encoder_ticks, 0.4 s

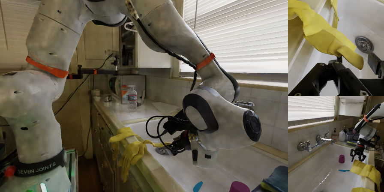R joints -12 24 -18 -125 54 101 1, 451 -48 209, 0 83 -55, 92 21 33, 46. Camera 108 -502 518, 42 89 -19, 91 -42 0
1909,2320,1848,626,2665,3195,2064,46

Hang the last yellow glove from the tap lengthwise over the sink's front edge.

1875,2293,1817,715,2596,3093,2127,57
